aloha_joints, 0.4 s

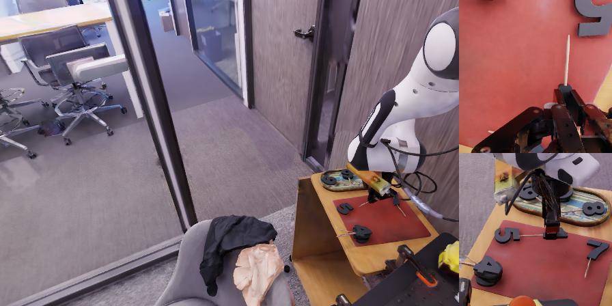R joints -21 39 -7 -129 16 167 51, 431 -250 41, -2 1 -100, 100 -6 -2, 13. Camera 64 439 839, 71 -31 -64, -47 -88 -10
[-0.361, 0.678, -0.123, -2.258, 0.274, 2.917, 0.895, 0.15]

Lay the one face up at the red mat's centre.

[-0.392, 0.677, -0.071, -2.411, 0.448, 3.090, 1.055, 0.00]
